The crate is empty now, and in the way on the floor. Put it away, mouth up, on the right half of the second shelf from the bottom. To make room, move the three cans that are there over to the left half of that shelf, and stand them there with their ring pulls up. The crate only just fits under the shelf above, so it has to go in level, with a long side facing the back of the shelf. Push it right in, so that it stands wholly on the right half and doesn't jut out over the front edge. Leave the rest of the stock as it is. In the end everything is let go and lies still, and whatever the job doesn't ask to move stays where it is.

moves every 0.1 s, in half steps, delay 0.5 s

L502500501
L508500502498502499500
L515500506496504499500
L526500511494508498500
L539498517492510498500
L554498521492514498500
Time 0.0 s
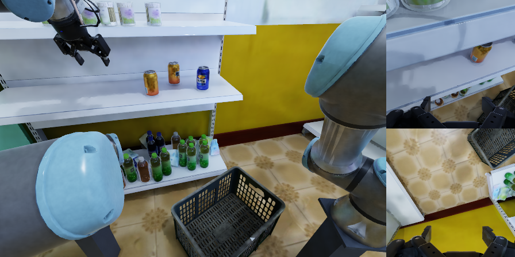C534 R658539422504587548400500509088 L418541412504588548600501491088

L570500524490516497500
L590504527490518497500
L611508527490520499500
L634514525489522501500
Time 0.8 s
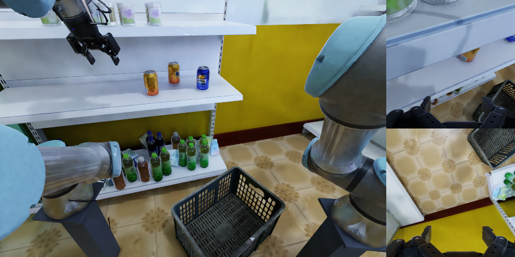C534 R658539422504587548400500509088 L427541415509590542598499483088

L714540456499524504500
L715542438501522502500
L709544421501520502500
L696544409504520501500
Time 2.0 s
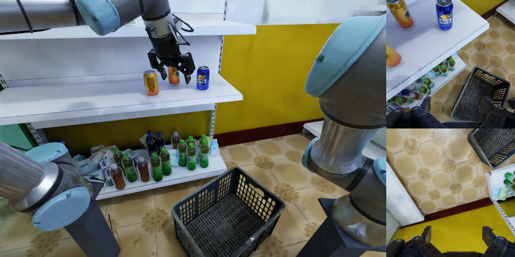C534 R658539422504587548400500509088 L491553403516592535590500457088

L504500499
hold
hold
hold
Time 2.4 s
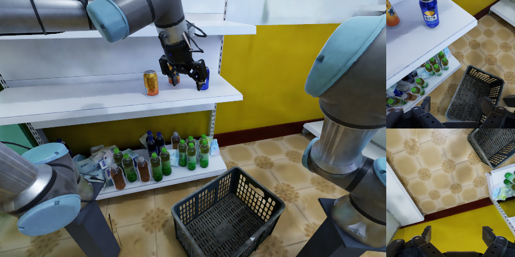C534 R658539422504587548400500509088 L499556396518592536589500455088

hold
L503500505
L512502518504500499500
L524504540509498496500
L537508568516496494500
L552510596523494492500
L562516621530492490500
L566520641534490489500
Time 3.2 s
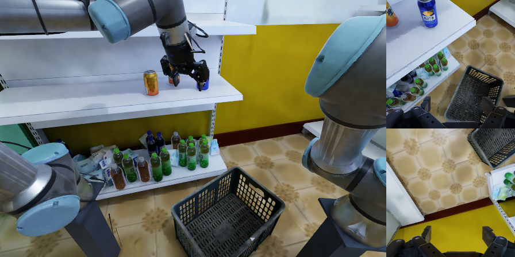C534 R658539422504587548400500509088 L500556396518592536589500455088

L568524658539488486500
L565526668542486485500
L557528674546484486500
L549530676547482486500
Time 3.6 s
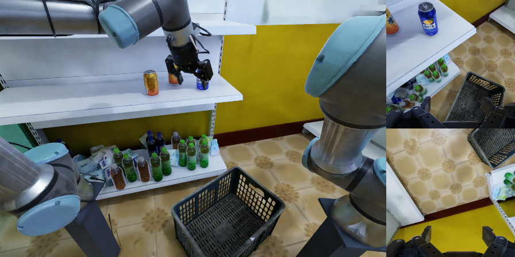C534 R658539422504587548400500509088 L504556403520589542590501456088

L535532672547480486500
L523534664547478486500
L507536652546476486500
L495536638544476485500
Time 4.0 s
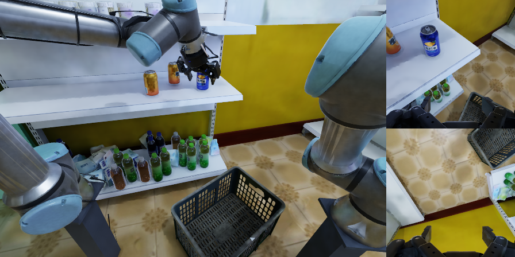C534 R658539422504587548400500509088 L513558422522580556592502461088

L483538622541476487500
L475536605539478488500
L469534589534480489500
L468532570527482491500
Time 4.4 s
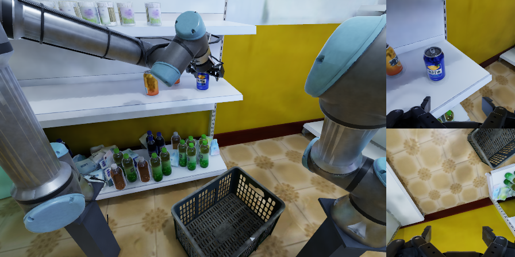C534 R658539422504587548400500509088 L518561442522566572595503469088

L468526553523484492500
L475522537516488494500
L481514522509492496500
L488510513504496499500
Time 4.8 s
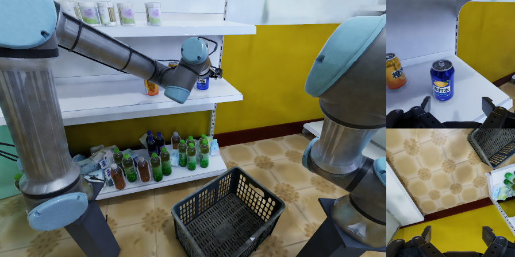C534 R658539422504587548400500509088 L517565458518550585598502478088

L492508506
L495506503
L498504501
L498504501
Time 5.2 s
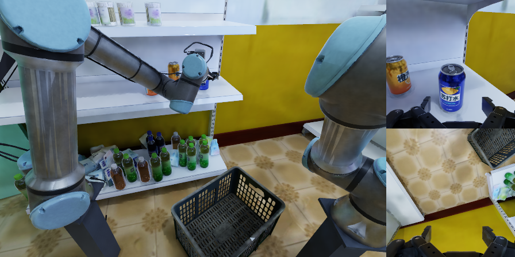C534 R658539422504587548400500509088 L514568465514541590599500485088

hold
hold
hold
hold
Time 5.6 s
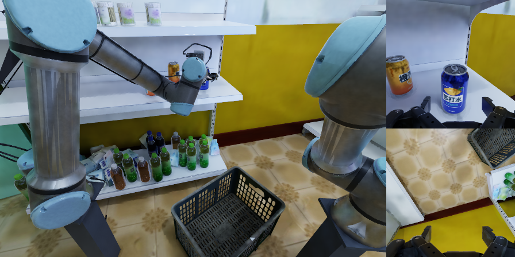C534 R658539422504587548400500509088 L513569466513539591599500486088

hold
L509508536
L520526607
L522534643
L518528630
L511520594
L505512555
L505504528
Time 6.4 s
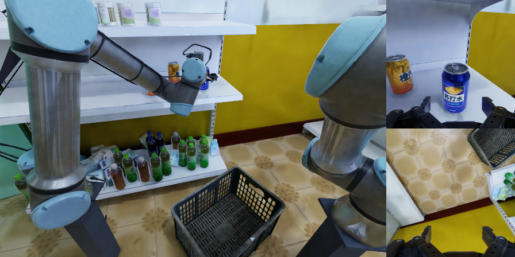C534 R658539422504587548400500509088 L513570468512540591599500486088

L503500513
L503498505
hold
L501498496
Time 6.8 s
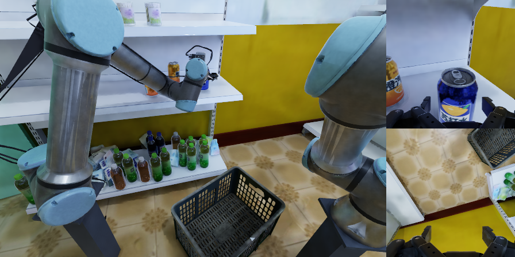C534 R658539422504587548400500509088 L515574482512540591599500486088

L499498496
L499498496
L499498496
L499500496
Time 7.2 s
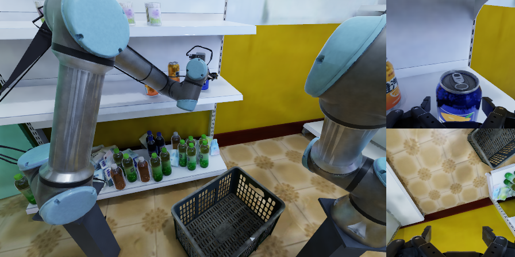C534 R658539422504587548400500509088 L515574485512540591599500486088

hold
hold
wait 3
L499500502500500500460
L499500502500500500460
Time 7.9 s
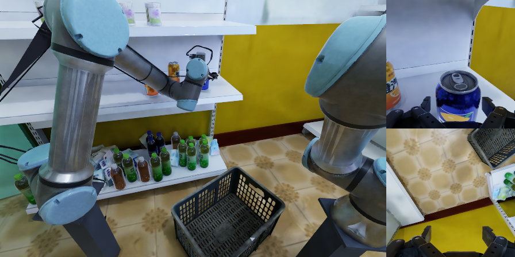C534 R658539422504587548400500509088 L516574485512539591599500486088

L499500502500500500460
hold
L500500500500500500460
L500500500500500500460
L500500500500500500460
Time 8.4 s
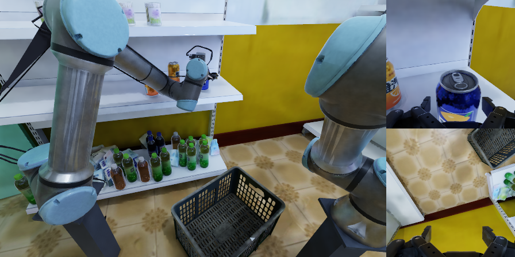C534 R658539422504587548400500509088 L515574485512539591599500486088

L500500500500500500460
hold
hold
hold
